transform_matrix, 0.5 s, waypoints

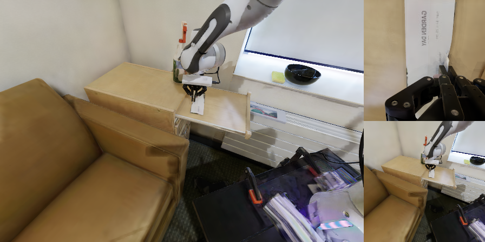R 676 91 -4, 0 0 -100, 49 87 0, 9. Camera 64 412 486, 66 -28 -70, -35 -94 4
matrix: -0.871 0.491 -0.001 0.676 0.491 0.871 -0.002 0.091 0.000 -0.002 -1.000 -0.004; gripper: 0.009

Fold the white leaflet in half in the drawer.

matrix: -0.873 0.488 -0.003 0.673 0.488 0.873 -0.002 0.090 0.002 -0.003 -1.000 -0.003; gripper: 0.000
